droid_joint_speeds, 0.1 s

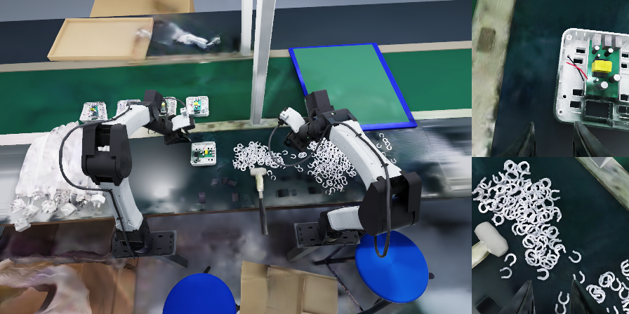R joints 11 77 61 -51 -18 -34, 290 -200 164, 31 37 -88, 75 -66 -2, 28. L joints -6 114 78 -43 35 72, 385 169 69, 8 -59 -80, -99 -15 0, 27. Camera -162 0 928, 46 -2 -89, -6 -100 -1

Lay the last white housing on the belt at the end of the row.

[0.00, 0.00, 0.00, 0.00, 0.00, 0.00, 0.72, -0.01, 0.02, 0.03, -0.02, -0.02, -0.03, 0.72]
